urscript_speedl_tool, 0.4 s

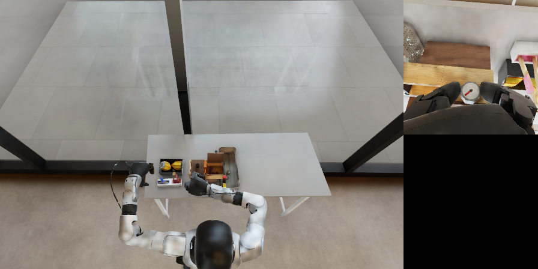R -37 1081 409, 2 78 63, -100 7 -5, 24, tips -20 83 123, -18 115 115, -53 60 56. L -264 1035 407, 17 98 -6, 27 1 96, 48, tips 4 54 129, 5 110 133, 42 40 59. Camera 1204, -1 85 53, 100 1 0

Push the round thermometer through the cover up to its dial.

speedl(in_tool([-0.037, -0.004, 0.032, 0.00, 0.00, 0.00]), a=5) # right
rq_move(255) # right
set_thumb([0.000, 0.000, 0.000]) # right
set_index([0.000, 0.000, 0.000]) # right
set_middle([0.000, 0.000, 0.000]) # right
speedl(in_tool([0.000, 0.000, 0.000, 0.00, 0.00, 0.00]), a=5) # left
rq_move(109) # left
set_thumb([0.000, 0.000, 0.000]) # left
set_index([0.000, 0.000, 0.000]) # left
set_middle([0.000, 0.000, 0.000]) # left
